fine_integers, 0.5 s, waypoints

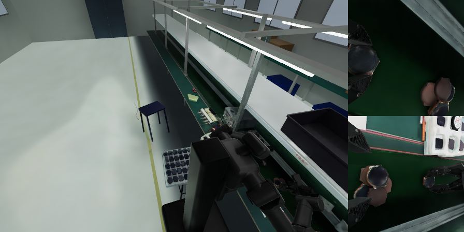R 507 -67 96, 13 67 -73, 99 -1 16, 78. L 541 187 21, 26 -47 -84, -87 -50 1, 54. Camera -527 -484 1350, 20 75 -63, 97 -25 0
50687,-6661,9609,-17973,-18819,-8576,7788,54098,18737,2143,23957,-13763,6951,5373

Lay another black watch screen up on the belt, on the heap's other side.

51194,-3645,9335,-15459,-20981,-7875,7840,53928,18877,1132,24020,-13786,6856,7097
